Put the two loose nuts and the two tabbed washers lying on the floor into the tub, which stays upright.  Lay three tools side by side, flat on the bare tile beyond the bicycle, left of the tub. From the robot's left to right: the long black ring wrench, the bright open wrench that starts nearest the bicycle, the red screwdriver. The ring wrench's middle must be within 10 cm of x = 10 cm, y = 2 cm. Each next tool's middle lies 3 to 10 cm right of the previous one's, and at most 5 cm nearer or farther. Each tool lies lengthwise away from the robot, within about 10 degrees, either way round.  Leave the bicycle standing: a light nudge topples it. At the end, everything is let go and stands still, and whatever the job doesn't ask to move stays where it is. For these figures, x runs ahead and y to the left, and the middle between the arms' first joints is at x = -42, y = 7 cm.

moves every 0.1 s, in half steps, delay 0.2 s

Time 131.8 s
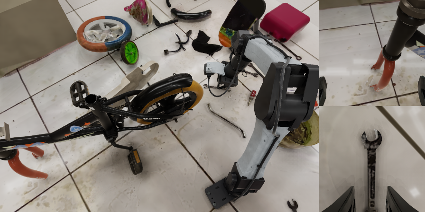C565 R566669352484599502516501599033 L397602248463554575590500544098

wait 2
R499508502
R499516502502502501500
R499526502
R499532497
R499536493
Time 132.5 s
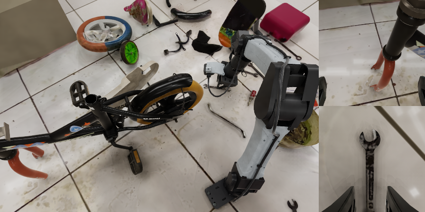C565 R566670352484599503516500599033 L397602248463554575590500544098

R499534493496502500500
R500530491
R501526489
R499520488
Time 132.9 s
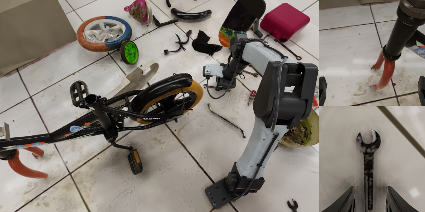C565 R566674352484599503516500599033 L397602248463554575590500544098

R500514491
R500514491
R500514491
R500514491
R500514491
R500514491
R500514491
R500514491496502498466
R500514491496502498466
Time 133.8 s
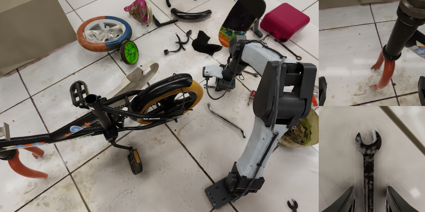C565 R566675352484599502516500599033 L397602248463554575590500544098

R500514487496502500487
R500514487496502500491
R500512487496500500491
R500512487496500500491
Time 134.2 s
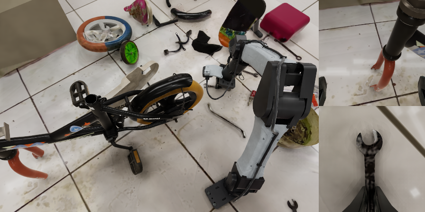C565 R566675353484599503517500599010 L397602248463554575590500544098

R500514487
R500512487
R499484493
R499454497498500499491
R499456497
R500460500
R500470500
R500472500
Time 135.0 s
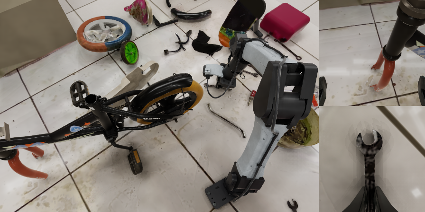C565 R566673352483599502517501598010 L397602248463554575590500544098

R494458504503504499491
R487444507504508500491
R459432515501524503491
R431426517499540506491
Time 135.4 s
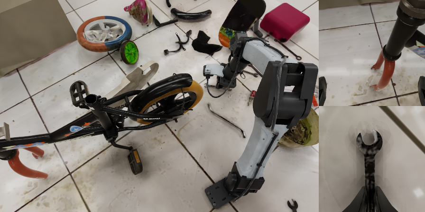C565 R566672352483599500519503598010 L397602248463554575590500544098

R393436523494556513491
R369454520487566518491
R359470519479576523491
R355486522474582525491
